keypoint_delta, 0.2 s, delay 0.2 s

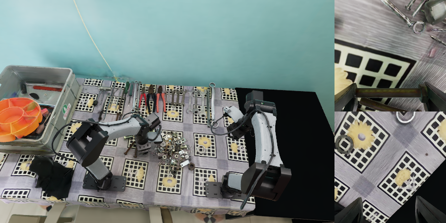R 316 793 384, -10 99 12, 82 1 58, 57. L -114 957 378, -2 100 -1, 29 0 -96, 71. Camera 977, 1 85 53, 100 -1 0

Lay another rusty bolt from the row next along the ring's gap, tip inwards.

R500500500496500497504500503 L497505495498500512505500490
